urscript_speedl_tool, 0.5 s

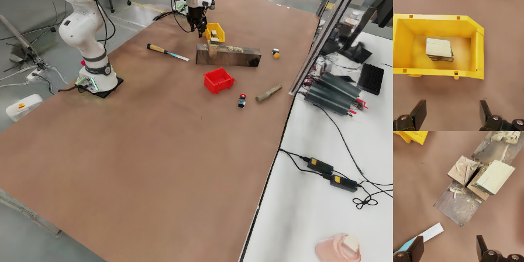R 45 666 1211, 12 99 11, 63 1 -78, 68. L 96 742 1453, 30 95 10, 32 0 -95, 68. Camera 870, 5 80 60, 100 -6 0

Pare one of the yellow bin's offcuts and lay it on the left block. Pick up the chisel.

speedl(in_tool([-0.029, -0.021, -0.001, -0.06, 0.02, 0.36]), a=5) # right
rq_move(57) # right
speedl(in_tool([0.098, -0.024, 0.046, 0.01, -0.22, -0.07]), a=5) # left
rq_move(55) # left
